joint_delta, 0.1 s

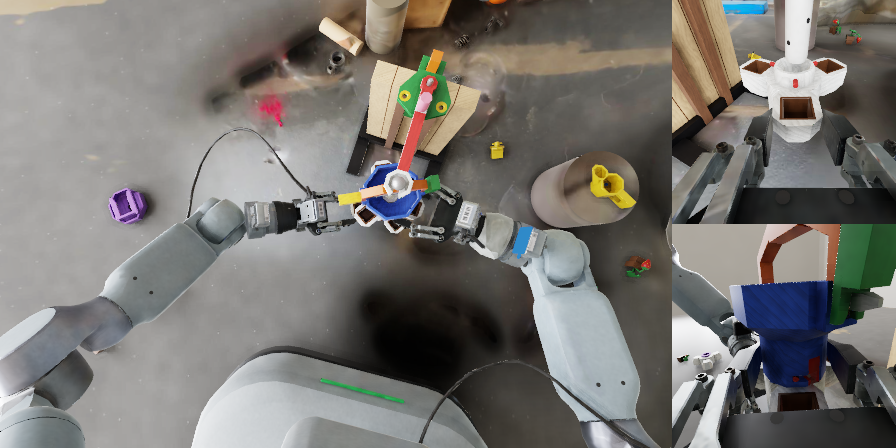R joints -55 64 0 71 29 24 -65, 395 31 288, 14 99 1, 99 -14 1, 58. L joints 53 -50 20 -64 -28 -28 38, 379 81 116, 34 -88 -34, -93 -36 1, 40. Camera 289 69 967, 5 7 -100, 23 -97 -5

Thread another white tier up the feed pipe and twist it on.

R500501500499500500500459 L503506499487503511495460
